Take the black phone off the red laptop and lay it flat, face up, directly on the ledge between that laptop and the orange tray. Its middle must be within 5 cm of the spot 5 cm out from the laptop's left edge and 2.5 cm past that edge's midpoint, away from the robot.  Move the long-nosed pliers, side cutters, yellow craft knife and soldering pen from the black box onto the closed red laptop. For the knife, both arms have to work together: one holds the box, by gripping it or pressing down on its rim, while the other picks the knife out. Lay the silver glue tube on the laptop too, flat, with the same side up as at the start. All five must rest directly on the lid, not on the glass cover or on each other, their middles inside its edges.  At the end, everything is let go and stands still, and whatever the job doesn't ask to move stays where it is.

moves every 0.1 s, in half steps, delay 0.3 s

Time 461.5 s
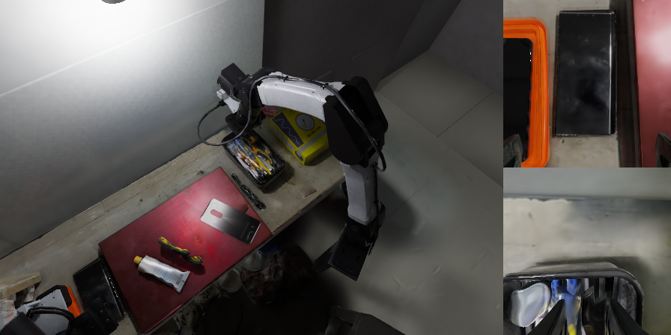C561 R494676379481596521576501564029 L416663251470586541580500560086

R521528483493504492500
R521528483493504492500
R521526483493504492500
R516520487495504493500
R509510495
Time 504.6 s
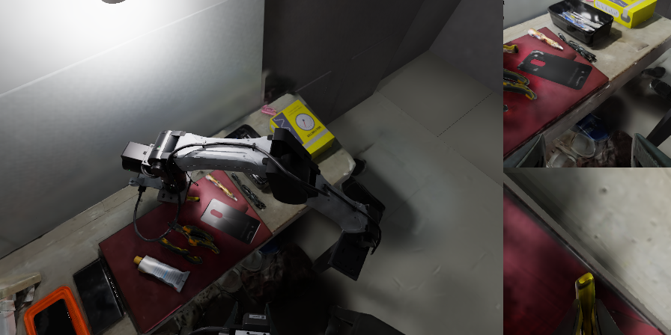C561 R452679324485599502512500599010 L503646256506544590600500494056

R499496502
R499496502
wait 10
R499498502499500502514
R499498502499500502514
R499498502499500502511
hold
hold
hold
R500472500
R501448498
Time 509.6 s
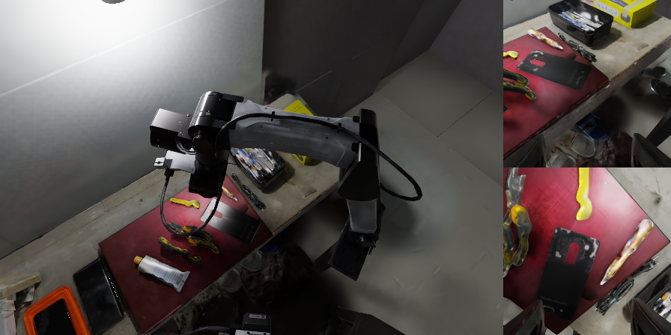C561 R478647319485599502512500599059 L503647256506544590600500494056

hold
hold
hold
hold
hold
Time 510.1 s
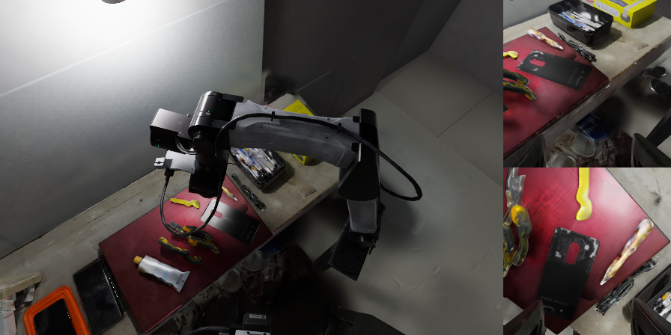C561 R478647319485599502512500599059 L503646256506544590600500494056

done
